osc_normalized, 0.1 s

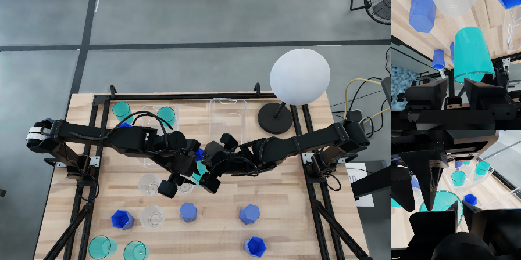R -24 -9 230, 29 64 -72, 89 -45 -5, 6. L -81 24 243, -30 -65 -70, 89 -46 5, 28. Camera -285 20 1018, 43 0 -90, -1 -100 -1

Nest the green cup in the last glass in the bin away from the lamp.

[0.000, 0.000, 0.000, 0.000, 0.000, 0.000, 1.00, -0.011, -0.015, -0.019, -0.002, -0.002, -0.012, 0.56]
